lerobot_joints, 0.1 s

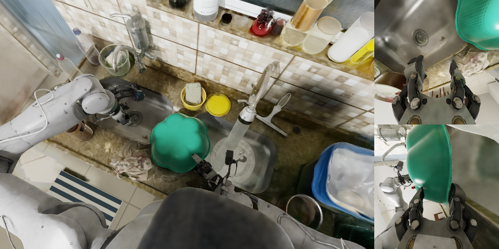R joints -19 -46 -20 -118 57 -7 -21, 328 72 48, 44 86 -27, -12 -24 -96, 63. L joints -27 -3 24 -111 0 -9 -73, 360 395 104, 15 -9 -98, -53 -85 0, 58. Camera 175 41 872, 32 14 -94, 41 -91 0
{"right_j1.pos": -18.9, "right_j2.pos": -46.0, "right_j3.pos": -20.3, "right_j4.pos": -117.5, "right_j5.pos": 57.2, "right_j6.pos": -6.9, "right_j7.pos": -20.9, "right_grip.pos": 52, "left_j1.pos": -26.6, "left_j2.pos": -3.3, "left_j3.pos": 23.6, "left_j4.pos": -110.6, "left_j5.pos": 0.5, "left_j6.pos": -9.3, "left_j7.pos": -72.9, "left_grip.pos": 48}

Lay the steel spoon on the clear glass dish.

{"right_j1.pos": -17.4, "right_j2.pos": -42.9, "right_j3.pos": -19.5, "right_j4.pos": -121.5, "right_j5.pos": 60.0, "right_j6.pos": -0.7, "right_j7.pos": -20.5, "right_grip.pos": 51, "left_j1.pos": -26.6, "left_j2.pos": -3.3, "left_j3.pos": 23.6, "left_j4.pos": -110.6, "left_j5.pos": 0.5, "left_j6.pos": -9.3, "left_j7.pos": -72.9, "left_grip.pos": 49}
